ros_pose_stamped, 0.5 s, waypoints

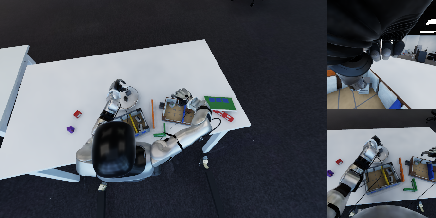R 333 -262 84, 26 18 -95, -80 -50 -32, 43, tips -15 -68 136, -15 -126 133, 0 -81 80, 14 -82 76, 29 -85 72. L 466 23 101, 39 -66 -64, 89 44 9, 33, tips -7 70 135, -10 115 132, 0 80 79, 14 84 74, 31 84 74. Camera -142 -125 831, 50 -6 -87, -14 -99 0
right_pose: {position: {x: 0.3334, y: -0.2618, z: 0.0835}, orientation: {x: -0.863, y: 0.478, z: -0.073, w: 0.145}}
right_gripper: {position: 0.0435}
right_thumb: {thumb_x: -0.0146, thumb_y: -0.0684, thumb_z: 0.1356}
right_index: {index_x: -0.0146, index_y: -0.1259, index_z: 0.1327}
right_middle: {middle_x: -0.0001, middle_y: -0.0807, middle_z: 0.0800}
right_ring: {ring_x: 0.0142, ring_y: -0.0824, ring_z: 0.0760}
right_little: {little_x: 0.0291, little_y: -0.0846, little_z: 0.0723}
left_pose: {position: {x: 0.4655, y: 0.0233, z: 0.1012}, orientation: {x: 0.495, y: 0.758, z: -0.189, w: 0.381}}
left_gripper: {position: 0.0328}
left_thumb: {thumb_x: -0.0074, thumb_y: 0.0699, thumb_z: 0.1347}
left_index: {index_x: -0.0104, index_y: 0.1155, index_z: 0.1325}
left_middle: {middle_x: -0.0005, middle_y: 0.0801, middle_z: 0.0795}
left_ring: {ring_x: 0.0143, ring_y: 0.0836, ring_z: 0.0741}
left_little: {little_x: 0.0307, little_y: 0.0840, little_z: 0.0744}

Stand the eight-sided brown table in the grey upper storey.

right_pose: {position: {x: 0.2991, y: -0.3012, z: 0.0823}, orientation: {x: -0.684, y: 0.723, z: -0.065, w: 0.074}}
right_gripper: {position: 0.0479}
right_middle: {middle_x: -0.0001, middle_y: -0.0806, middle_z: 0.0801}
left_pose: {position: {x: 0.4656, y: 0.0233, z: 0.1013}, orientation: {x: 0.495, y: 0.758, z: -0.189, w: 0.381}}
left_gripper: {position: 0.0372}
left_thumb: {thumb_x: -0.0072, thumb_y: 0.0705, thumb_z: 0.1345}
left_index: {index_x: -0.0102, index_y: 0.1148, index_z: 0.1324}
left_middle: {middle_x: -0.0005, middle_y: 0.0802, middle_z: 0.0794}
left_ring: {ring_x: 0.0143, ring_y: 0.0837, ring_z: 0.0741}
